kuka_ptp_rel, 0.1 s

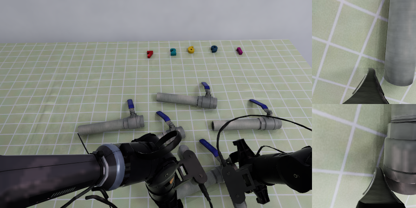R joints 28 85 -24 13 12 -92, 219 -158 24, 37 21 -90, 86 29 42, 43. L joints -60 98 -54 -3 43 13, 156 25 30, 0 -9 -100, -94 -34 3, 55. Camera 32 38 551, 62 0 -78, -2 -100 -2

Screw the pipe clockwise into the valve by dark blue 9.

R: GRIP(30.4)
L: PTP_REL {A1 4.70, A2 3.47, A3 -2.32, A4 -6.82, A5 5.71, A6 8.39}
L: GRIP(50.4)
